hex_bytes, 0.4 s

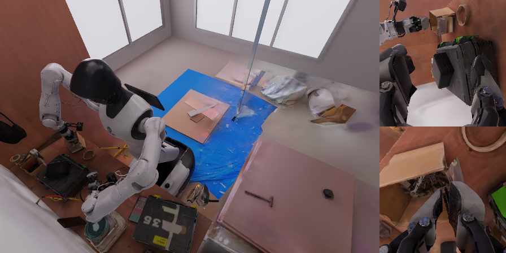R -875 1132 843, 17 98 5, 26 0 -96, 7. L -555 1030 491, -36 35 87, 21 93 -29, 65. Camera 1278, 0 76 65, 100 0 0

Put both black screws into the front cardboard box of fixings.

72B6DE8068028387CAFFF80080080080080080073D
